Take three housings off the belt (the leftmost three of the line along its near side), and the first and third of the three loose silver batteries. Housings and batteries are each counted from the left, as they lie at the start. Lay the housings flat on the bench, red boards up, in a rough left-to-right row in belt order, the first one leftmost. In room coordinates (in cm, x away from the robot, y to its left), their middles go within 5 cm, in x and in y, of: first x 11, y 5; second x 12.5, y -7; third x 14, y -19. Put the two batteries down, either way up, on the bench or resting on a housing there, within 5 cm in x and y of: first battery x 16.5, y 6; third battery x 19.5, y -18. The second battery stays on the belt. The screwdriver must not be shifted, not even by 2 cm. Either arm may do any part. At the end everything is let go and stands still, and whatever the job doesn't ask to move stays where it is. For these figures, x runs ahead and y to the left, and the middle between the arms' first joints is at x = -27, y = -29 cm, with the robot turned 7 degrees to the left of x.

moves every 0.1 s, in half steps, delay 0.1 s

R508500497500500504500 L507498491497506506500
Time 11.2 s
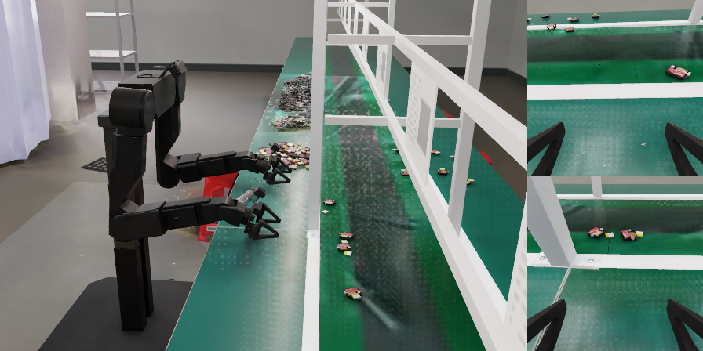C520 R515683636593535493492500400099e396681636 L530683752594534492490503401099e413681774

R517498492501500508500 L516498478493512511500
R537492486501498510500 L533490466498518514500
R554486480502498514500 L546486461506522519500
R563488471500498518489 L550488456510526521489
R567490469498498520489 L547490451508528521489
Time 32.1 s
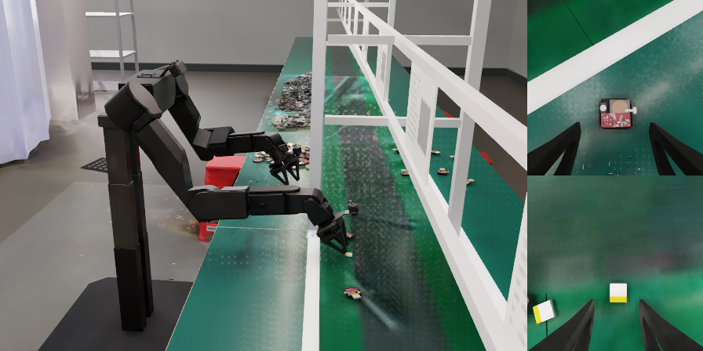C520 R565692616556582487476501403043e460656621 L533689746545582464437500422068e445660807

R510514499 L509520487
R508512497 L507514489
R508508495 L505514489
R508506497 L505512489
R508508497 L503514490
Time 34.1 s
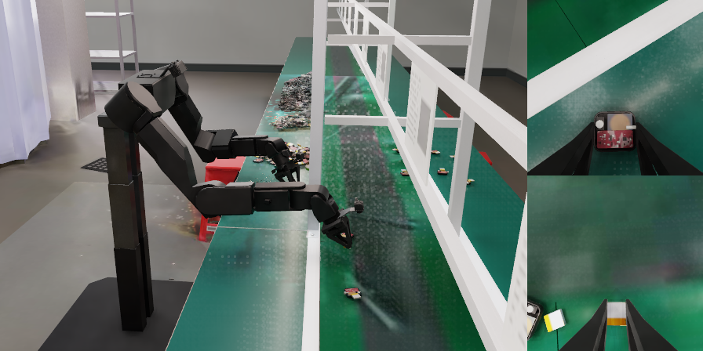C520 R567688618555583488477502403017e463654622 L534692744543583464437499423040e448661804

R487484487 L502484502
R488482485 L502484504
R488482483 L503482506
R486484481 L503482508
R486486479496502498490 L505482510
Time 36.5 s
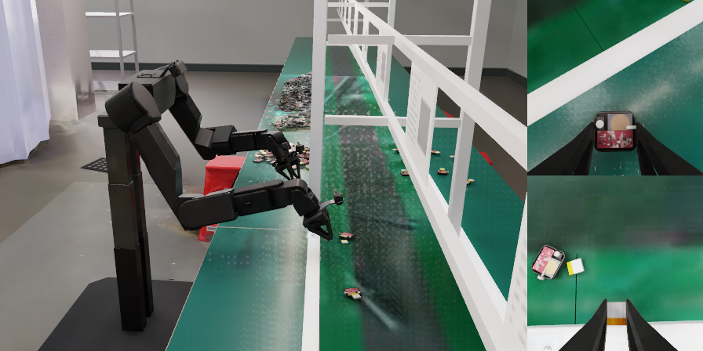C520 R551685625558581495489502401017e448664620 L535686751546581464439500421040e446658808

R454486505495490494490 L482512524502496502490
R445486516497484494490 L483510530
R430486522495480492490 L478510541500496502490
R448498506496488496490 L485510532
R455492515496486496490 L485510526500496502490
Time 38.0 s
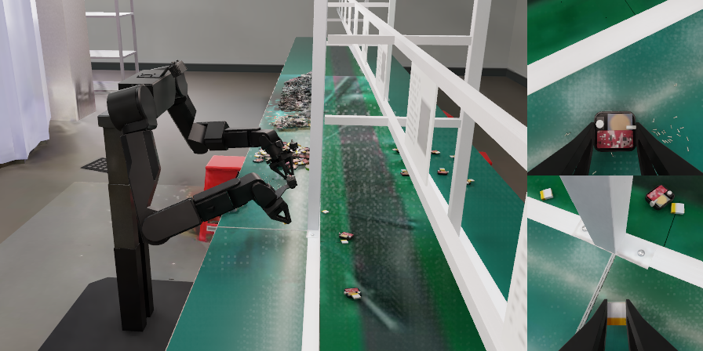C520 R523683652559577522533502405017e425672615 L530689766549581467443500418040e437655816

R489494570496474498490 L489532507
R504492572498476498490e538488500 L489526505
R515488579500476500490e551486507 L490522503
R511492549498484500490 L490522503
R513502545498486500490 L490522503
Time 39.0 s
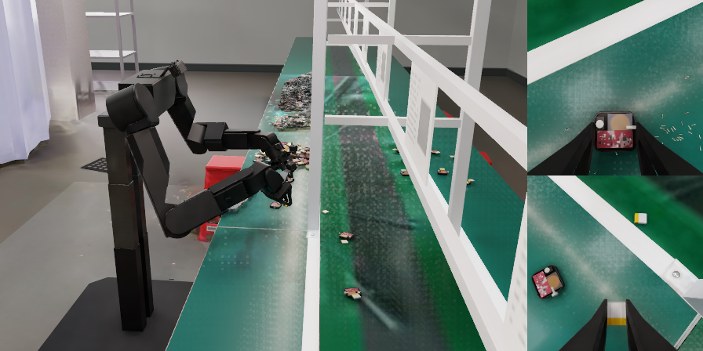C520 R525682683547578541564501424017e441669621 L529692767548582468444500417040e436655816

R523512568496478502490 L498504496
R517506546498486502490 L498504496
R512518541496488502490 L498504496
R514526539494488503490 L498504496
R515526545494486505490 L498504496
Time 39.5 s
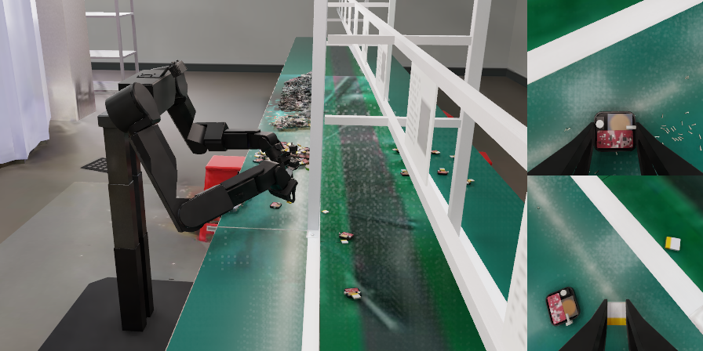C520 R528686697539580546575501434017e450665626 L529692768548582468444500417040e436655816

R514518539496488502490
R513516525496492500490
R509520513496496502490
R505522508
R506520503494498501490
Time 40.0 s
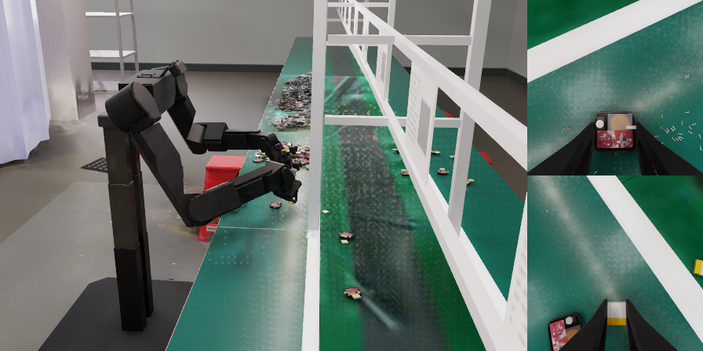C520 R530689704535580548579502439017e455664630 L529693767548582468444500417040e435655816

R504518504494498501490
R506514503
R506514503496498498490
R504514502
R504510500
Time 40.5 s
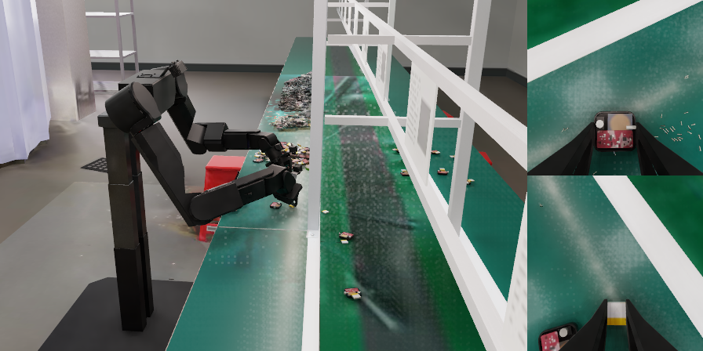C520 R531693705533582547580502440017e456664631 L529693767548582468444500417040e435655816

R504502498
R504500498
R504500498
R504500498
R504500498
hold
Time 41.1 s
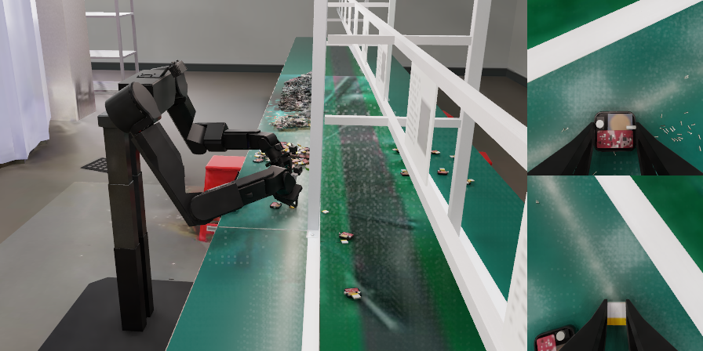C520 R531694705534582547580501440017e456663631 L529693767548582468444500417040e435655816

hold
hold
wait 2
R500500500500500500517 L500500500500500500517
R500500500500500500517 L500500500500500500517
R500500500500500500515 L500498500500500500516
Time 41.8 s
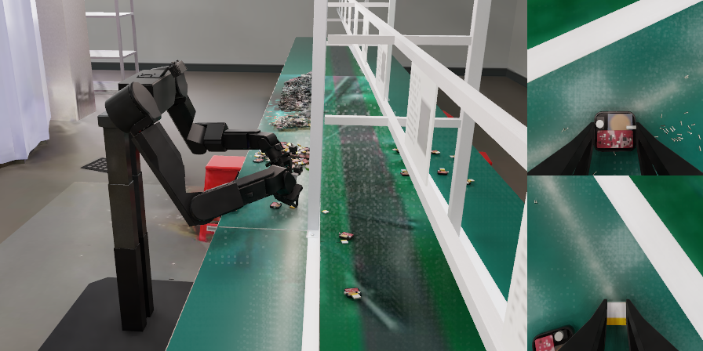C520 R531693705534582546580501440024e456663631 L529693767548582468444500417046e435655816

hold
hold
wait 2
R497480490502500500500 L500486498500502498500
R494462483504500498500 L500474498498502496500
R491450459508502495500 L502462486
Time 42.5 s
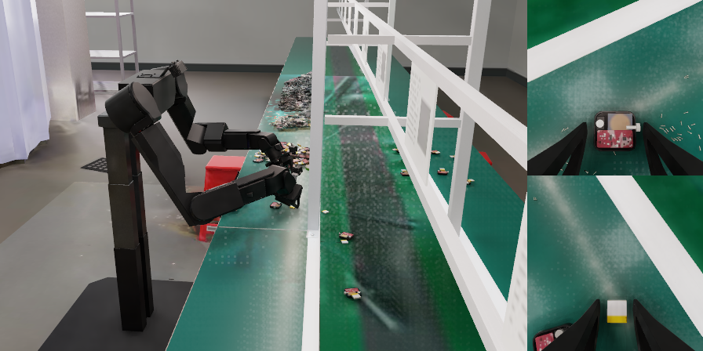C520 R530693705533582546581501441032e456663630 L529692767547582468444500417055e436655816

R488450431507504493500 L507454475498504498500
R490462409503506494500 L514448466498506496500
R482480411504506498508 L525450451500508496500
R479488418504506498508 L527456435500510498500
R479492416502506498505 L526464429498512498500
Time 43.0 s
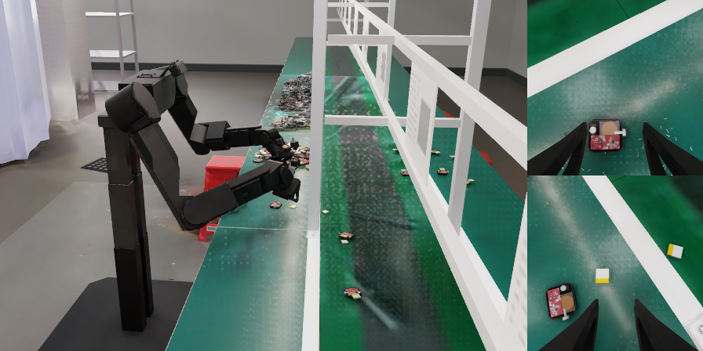C520 R528683691537578550580500440038e450662619 L531685760545583467441500419055e441656813

R480496412502506498508 L525470431500512500493
R482496411502506498507 L527476437502510502493
R480500412502506500505 L529480436502508502495
R482502409502506500508 L530488440502508504500
R484502409500506498508 L530492442504508504500e562482475
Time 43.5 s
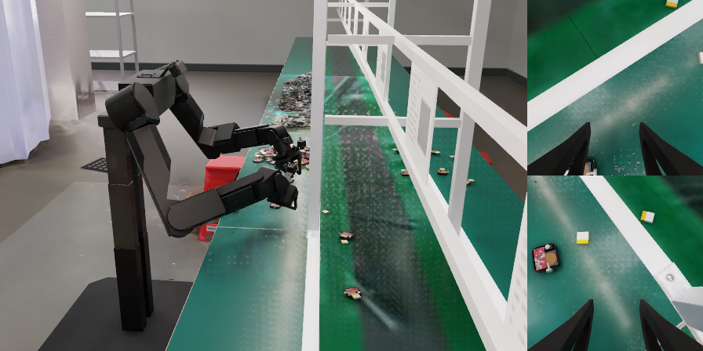C520 R525682674539577550578501437046e443661608 L535681746540584464435499424048e452657806

R484502409500508498505 L532492442504508504500e564476477
R490500413500508500508 L528492445506510503492
R496502412500508500507 L528492441503508506492
R502500411500508500500 L527496437503508506495
R516504408498512504508 L532496440504508504500e558474463
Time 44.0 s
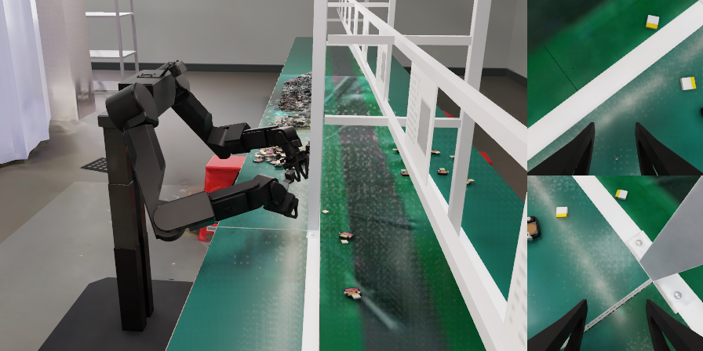C520 R524682655543576549576500435057e436656598 L542679730534587464430498429040e466654797

R533502412498512504508 L532496444506506503500e561466467
R542496421498512502505 L529496449507508505500
R559486433496514500508 L528498441505508506492
R567488446496514502507 L528502439505508506492
R573490464498512502500 L528502443505508506500
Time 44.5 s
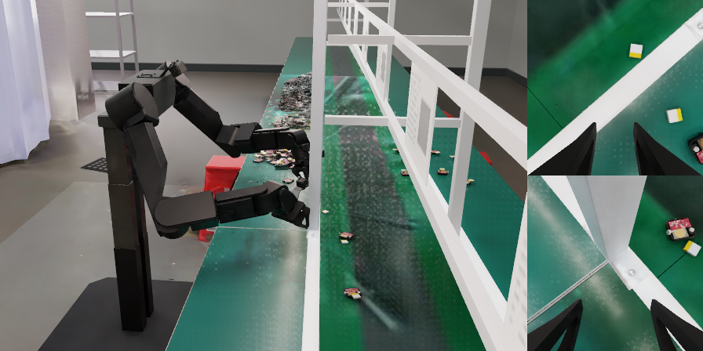C520 R533682642544578545571500429068e440651595 L547679717529589466426499433034e477649787

R575496484498508504500 L531504448506506503500e550462458
R570504500499506506500 L533508450506506503500e550458458
R572504500499508506500 L529510451507506505500
R566510499498508504500 L527512455504504504500
R558518500498506504500 L520516464504504504500
